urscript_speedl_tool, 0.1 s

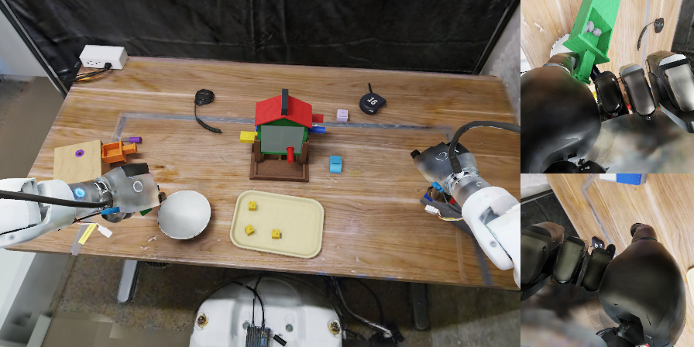R 360 661 386, 23 93 27, 11 26 -96, 35, tips 3 -135 244, 3 -180 244, 13 -139 144, 30 -147 140, 45 -146 122. L -251 683 335, -28 90 33, 73 -2 68, 14, tips -36 147 235, -38 170 235, -17 145 149, 0 151 138, 18 158 128. Camera 900, 0 86 52, 100 0 0

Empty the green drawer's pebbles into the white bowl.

speedl(in_tool([0.000, 0.000, 0.000, 0.00, 0.00, 0.00]), a=5) # right
rq_move(158) # right
set_thumb([0.000, 0.000, 0.000]) # right
set_index([0.000, 0.000, 0.000]) # right
set_middle([0.000, 0.000, 0.000]) # right
set_ring([0.000, 0.000, 0.000]) # right
set_little([0.000, 0.000, 0.000]) # right
speedl(in_tool([-0.105, 0.108, 0.011, 0.10, -0.35, -0.15]), a=5) # left
rq_move(254) # left
set_thumb([0.000, 0.000, 0.000]) # left
set_index([0.000, 0.000, 0.000]) # left
set_middle([0.000, 0.000, 0.000]) # left
set_ring([0.000, 0.000, 0.000]) # left
set_little([0.000, 0.000, 0.000]) # left
